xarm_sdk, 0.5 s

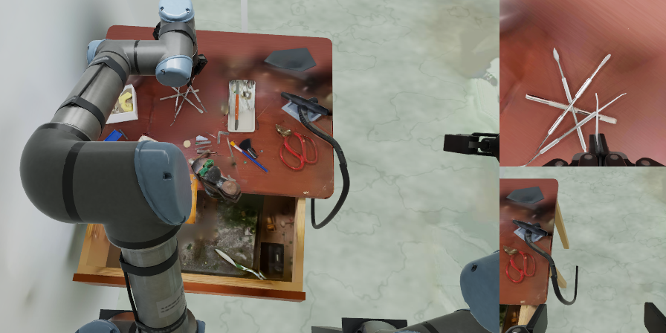R 368 -371 425, 49 0 -87, -1 -100 -1, 88. L 715 212 78, 7 7 -99, 56 -83 -2, 5. Camera 74 8 1012, 37 1 -93, 3 -100 0
right.set_servo_cartesian([368.3, -370.5, 425.5, -179.5, -29.3, -0.7])
right.set_gripper_position(850)
left.set_servo_cartesian([714.8, 212.3, 77.9, -178.8, -5.7, 33.8])
left.set_gripper_position(45)

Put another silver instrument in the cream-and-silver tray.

left.set_servo_cartesian([677.2, 134.5, 118.9, -179.7, 0.2, 12.9])
left.set_gripper_position(2)
